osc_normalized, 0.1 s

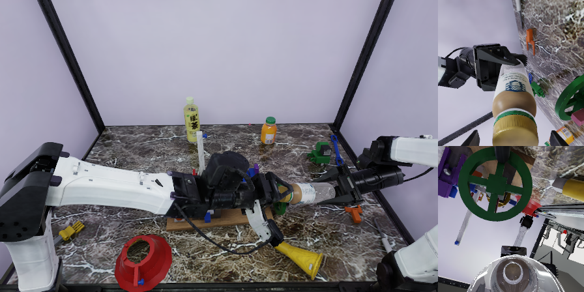R 209 -268 157, -2 94 -35, -92 -16 -35, 52. L 172 -150 203, 28 -89 -36, 21 43 -88, 64. Camera -171 -6 653, 76 1 -65, 0 -100 -1

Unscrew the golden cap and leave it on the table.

[0.000, 0.000, 0.000, 0.000, 0.000, 0.000, 0.16, -0.005, 0.004, 0.007, 0.000, 0.000, 0.008, -0.32]
